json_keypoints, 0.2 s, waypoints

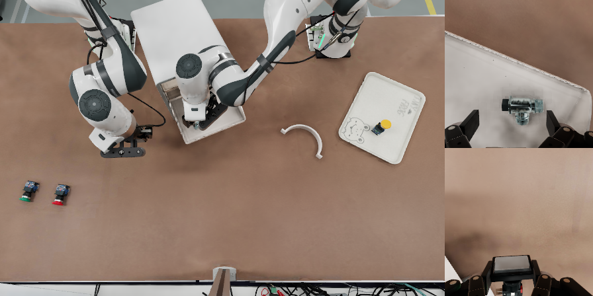R 521 -294 185, -16 -7 -98, 6 -100 6, 53. L 417 -77 128, -6 -1 -100, 70 -71 -3, 85. Camera 867 25 1045, -33 -2 -94, 0 100 -3
{"right": {"points": [540.7, -286.5, 303.4, 519.2, -258.2, 183.2, 523.6, -330.5, 187.3]}, "left": {"points": [424.2, -75.9, 248.1, 453.7, -114.9, 126.5, 379.8, -39.9, 130.2]}}

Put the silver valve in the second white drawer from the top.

{"right": {"points": [540.7, -286.4, 303.3, 520.3, -277.6, 184.3, 522.3, -310.7, 186.1]}, "left": {"points": [430.0, -81.1, 229.8, 461.2, -120.3, 108.8, 386.0, -47.5, 111.1]}}
